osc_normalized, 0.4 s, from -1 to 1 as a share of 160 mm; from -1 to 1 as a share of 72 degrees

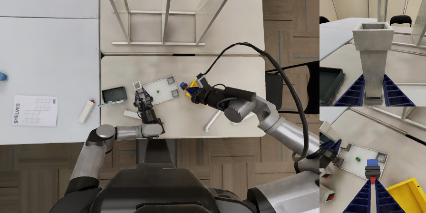R 411 -184 192, 40 55 -73, 66 -73 -19, 11. L 427 98 91, 93 32 -19, 33 -94 1, 34. Camera 299 0 849, 2 -4 -100, 0 -100 4

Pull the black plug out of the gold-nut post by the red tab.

[0.000, 0.000, 0.000, 0.000, 0.000, 0.000, 1.00, 0.005, -0.007, -0.055, -0.005, 0.000, -0.003, 1.00]
